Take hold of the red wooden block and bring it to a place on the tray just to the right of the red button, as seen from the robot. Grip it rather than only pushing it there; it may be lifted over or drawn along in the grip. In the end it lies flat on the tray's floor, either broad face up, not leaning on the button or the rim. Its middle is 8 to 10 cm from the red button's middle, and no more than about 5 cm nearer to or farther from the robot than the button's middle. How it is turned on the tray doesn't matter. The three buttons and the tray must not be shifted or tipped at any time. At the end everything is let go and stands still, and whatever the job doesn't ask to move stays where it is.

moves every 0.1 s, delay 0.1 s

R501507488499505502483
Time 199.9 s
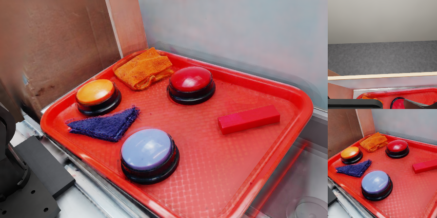C539 R494525374554567551569500428074

R502513476498509504483
R504527455496517508493
R505542438494524512508
R505554430492528516500
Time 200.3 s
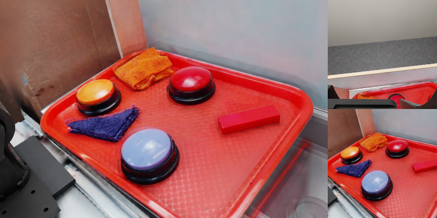C539 R497528364559569543558502419057

R504560429491529518500
R503560434492527517500
R504560438493526517500
R503551453494521514500
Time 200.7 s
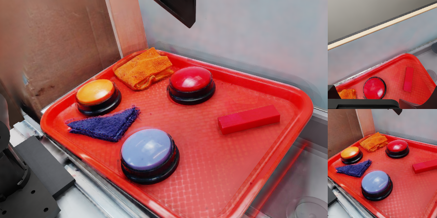C539 R501544342557580520530502405057

R504542466495517511500
R502526482497509506500
R500515492499505503500
R499510496500502502500
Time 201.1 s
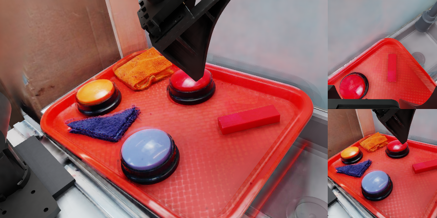C539 R503552334553584510517500402057

R497510497499502503500
R496511497499502503500
R495511498499501504500
R495510498499501504500
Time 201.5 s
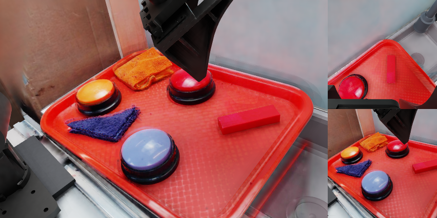C539 R503553334553584509516501401057

R496507498
R497504498
R498502499
hold
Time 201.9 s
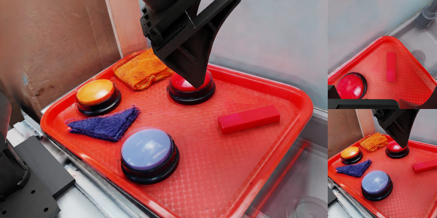C539 R502554334551585509516500401057

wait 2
R508505497
R517510495
R528517494500501500500
R537519496501499497500
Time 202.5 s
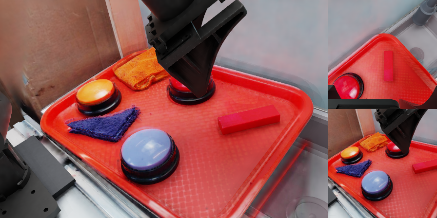C539 R504559331547588505512499401057

R539513500501498494500
R539511503502497493500
R536509505502497492500
R534507506502497492500
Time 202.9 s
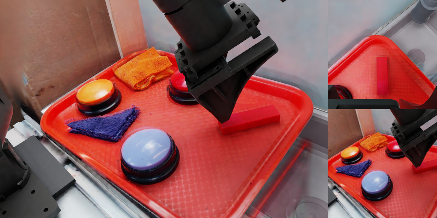C539 R511568329545589504510499401057

R531504505502497492500
R527502506502497493500
R524501505502497493500
R521500506502497494500
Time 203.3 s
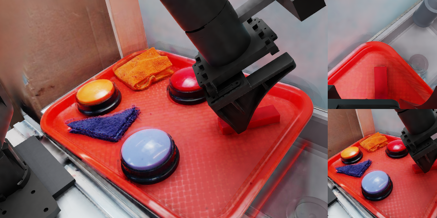C539 R515573329547588504510499400057

R519499506502496494500
R517500505502496495500
R515500505502497495500
R514502504501497495500
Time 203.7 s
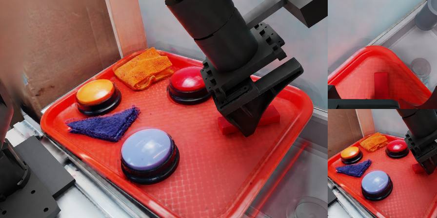C539 R518575330548588504510499401057

R512500504501497496500
R510499504501497497500
R507498504501497497500
R507497504501497497500
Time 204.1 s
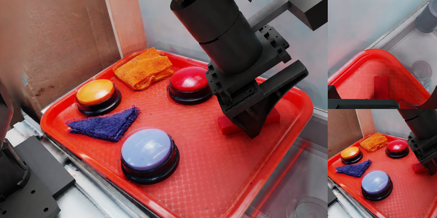C539 R519576330549587505510500401057

R507497503501497497500
R506497503501497497500
R505498503501497498500
R504498502
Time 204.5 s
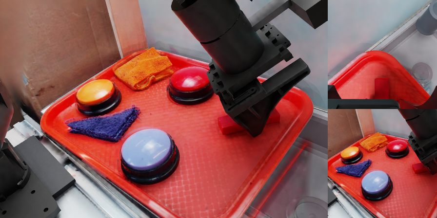C539 R520575330551586506512500401057

R502499501
hold
hold
hold
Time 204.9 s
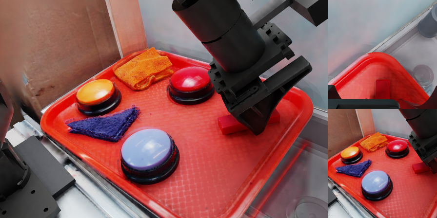C539 R521575331551586507513500401057

hold
R501499500500501500460
R501499500500501500460
R501499500500501500460
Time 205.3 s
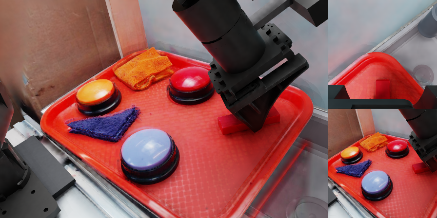C539 R521575331551586507513500401023

R501499500500501500478
R501499500500501500480
R501499500500501500480
R500499500500500500480
R498491502
R496483504
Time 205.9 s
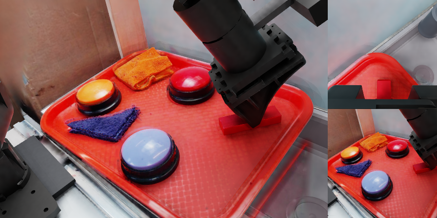C539 R521575331551586507513500401021

R491482510
R486484514
R482487517
R484491513
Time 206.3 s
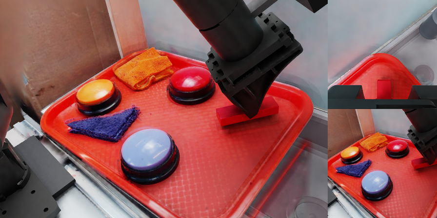C539 R520571335551585508515501401021

R485499507
R486506502
R486509502
R487509502
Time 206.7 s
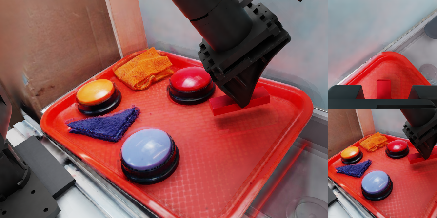C539 R517572337550586508514501401021

R491506503
R494506502
R496506502
R497505502
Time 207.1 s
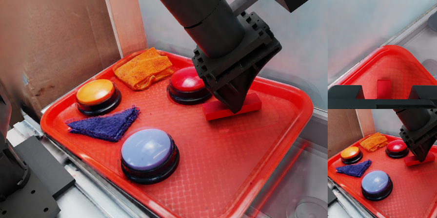C539 R516573337550586507513501401021

R497504501
R497503501
R496504501
R495504500
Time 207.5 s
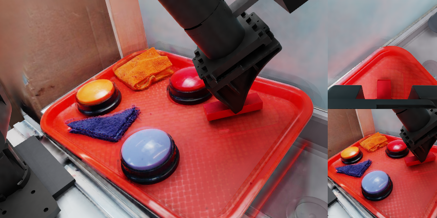C539 R516573337551586508513501401021

R495504500
R495503500
hold
R501498501
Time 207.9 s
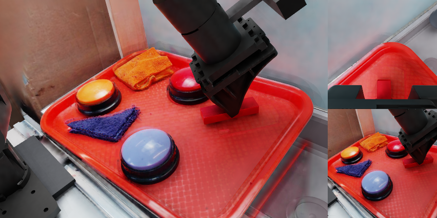C539 R514575337550586507513500401021

R502497500
R501497500
R501497500
R500498500
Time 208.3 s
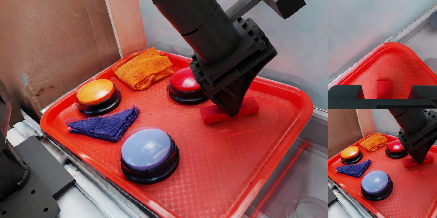C539 R515575337551586507513500401021

hold
hold
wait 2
R500500500499500500530
R500500500499500500530
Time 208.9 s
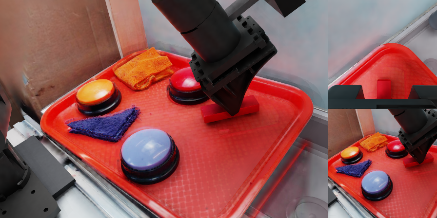C539 R515575337551586507513500401022

R500500500500500500528
R500500500500500500507
hold
hold
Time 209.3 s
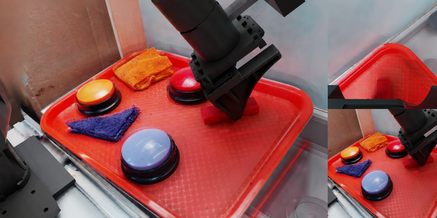C539 R515575337551586507513500401051

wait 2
R498491500
R497483500
R487468498
R479457497
R468451496
